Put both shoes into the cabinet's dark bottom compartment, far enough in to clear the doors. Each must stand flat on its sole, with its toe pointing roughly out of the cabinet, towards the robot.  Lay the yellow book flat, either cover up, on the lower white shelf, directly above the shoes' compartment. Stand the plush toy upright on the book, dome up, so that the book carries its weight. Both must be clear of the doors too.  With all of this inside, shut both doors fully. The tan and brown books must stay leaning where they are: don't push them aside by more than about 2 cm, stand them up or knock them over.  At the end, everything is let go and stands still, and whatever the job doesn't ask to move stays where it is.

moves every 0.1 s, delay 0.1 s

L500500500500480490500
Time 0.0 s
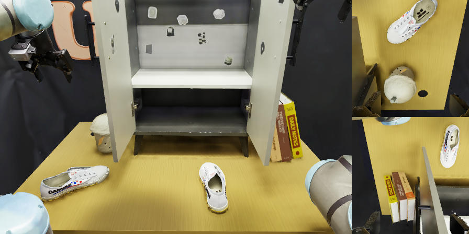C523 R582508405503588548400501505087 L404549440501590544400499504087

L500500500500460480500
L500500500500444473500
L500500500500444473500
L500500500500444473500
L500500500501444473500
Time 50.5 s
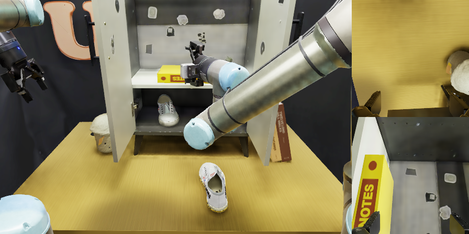C523 R508538477464500593500400500087 L386563443534594508505490599087

R499491485
hold
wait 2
R495500497500499498500
R481496487501496492500
R460490472502492485500
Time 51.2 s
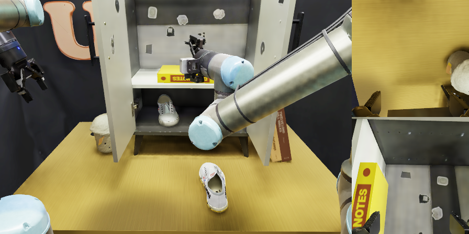C523 R506536472462501593497400500087 L386563443534594508505490599087

R442483455505487478500
R430479439507484473500
R425475423511480468500
R425472409514478465500
R431471400517476464500
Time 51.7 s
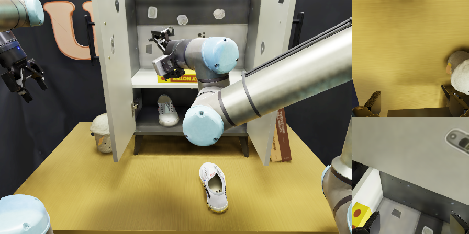C523 R475527445442512581457412482087 L386563443534594508505490599087

R441471395520475465500
R454471394521474467500
R467473399522475470500
R478475409521477475500
R487479424519480480500
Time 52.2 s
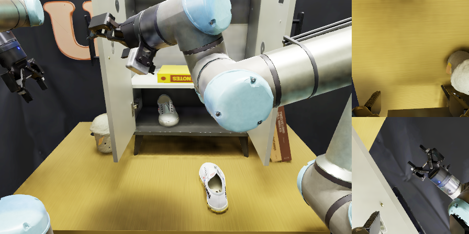C523 R454516400424525560436453439087 L386563443534594508505490599087

R494483442515484485500
R498489464509490491500
R499495484504496496500
R500498496
hold
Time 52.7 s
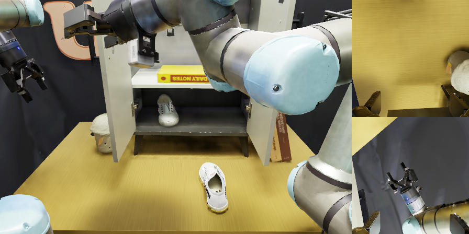C523 R452512385420529553440472425087 L386563443534594508505490599087

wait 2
R498501501501500499500
R491506506502502496500
R480515513504505490500
R469526522506508485500
R461536530509510480500
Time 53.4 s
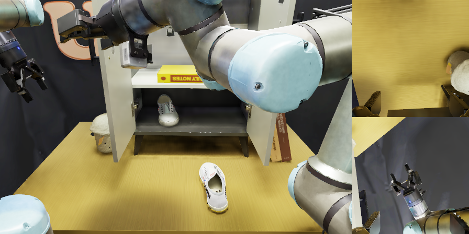C523 R446516388426535558434481427087 L386563443534594508505490599087

R456547539510511476500
R454556547511513471500
R455566556511514468500
R458575564512514465500
R464583572511513464500
